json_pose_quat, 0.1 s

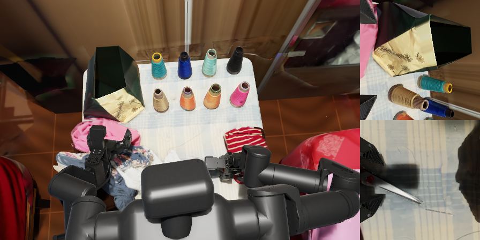R 207 -192 29, 1 21 -98, 100 -4 0, 53. L 363 223 230, 78 -12 -62, -16 -99 0, 108. Camera 27 -20 1331, 30 -1 -95, -7 -100 -1
{"right": {"position": [0.207, -0.192, 0.029], "rotation": [0.072, -0.717, -0.690, -0.077], "gripper": 0.053}, "left": {"position": [0.363, 0.223, 0.230], "rotation": [0.035, 0.897, -0.071, 0.435], "gripper": 0.108}}

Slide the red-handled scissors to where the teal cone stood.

{"right": {"position": [0.206, -0.193, 0.023], "rotation": [0.072, -0.716, -0.690, -0.077], "gripper": 0.054}}
